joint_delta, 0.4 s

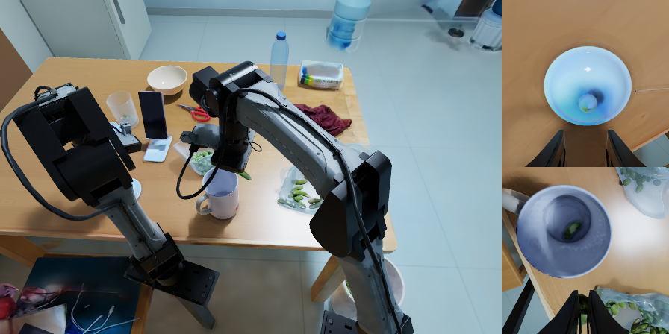R joints 60 126 132 -88 2 -33, 226 152 185, 9 10 -99, 99 4 9, 8. L joints 57 97 70 -63 0 83, 163 476 90, 0 0 -100, -45 -89 0, 31. Camera -124 -6 698, 57 19 -80, 32 -95 0

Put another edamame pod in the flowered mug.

R514518537490485522499 L500500500500500500501
